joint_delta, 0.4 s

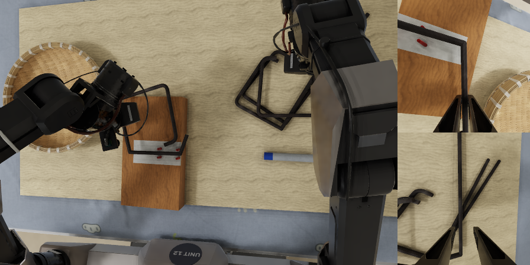R joints 8 128 -111 60 -13 11, 416 -316 87, -9 -18 -98, -5 -98 19, 26. L joints -38 125 -106 62 18 131, 328 119 108, -3 17 -98, -20 96 18, 8. Camera 297 -206 736, 0 22 -98, -2 -97 -22

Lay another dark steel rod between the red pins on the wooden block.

R491528533443528486499 L551440540510485480492
